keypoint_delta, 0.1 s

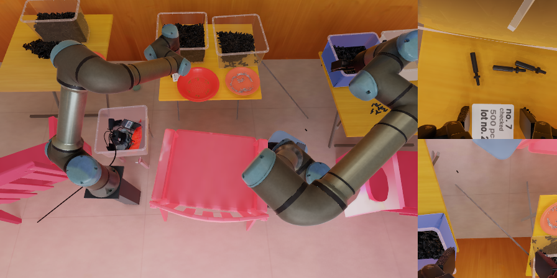R 532 703 594, 2 88 48, -100 0 3, 87. L -169 1109 886, 0 100 0, 98 0 19, 59. Camera 1120, 2 92 39, 100 -2 0

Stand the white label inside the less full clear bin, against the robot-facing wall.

L499501501493500498506500500
